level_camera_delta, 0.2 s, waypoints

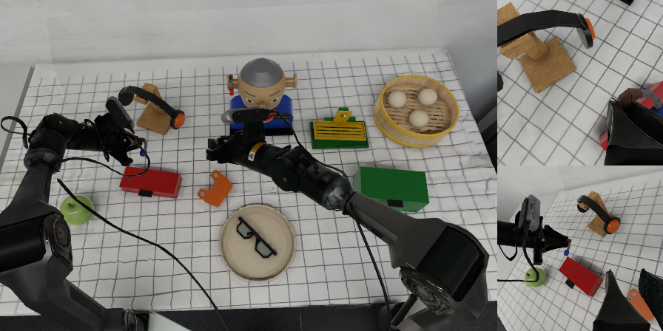R -84 627 362, -66 53 53, 75 49 44, 28. L -311 723 422, 38 84 40, 58 12 -81, 12. Camera 857, -3 90 44, 100 3 0

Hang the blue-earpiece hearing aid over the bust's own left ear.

R495501499500499498501 L540480498508506490496
